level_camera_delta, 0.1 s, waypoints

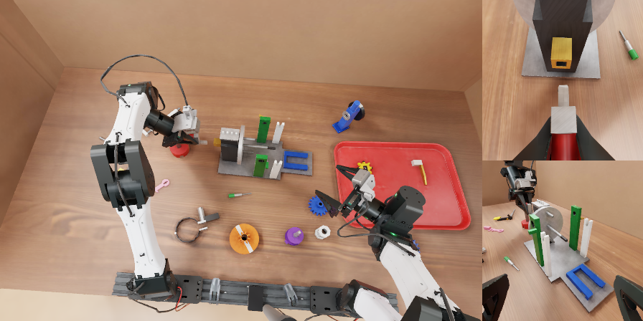R 251 696 244, -73 17 67, 68 -1 74, 95. L -135 771 402, 69 72 -8, -7 -4 -100, 14. Camera 868, 1 92 40, 100 -2 0

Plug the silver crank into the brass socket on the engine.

R500501500500500500500 L502494504504502499486
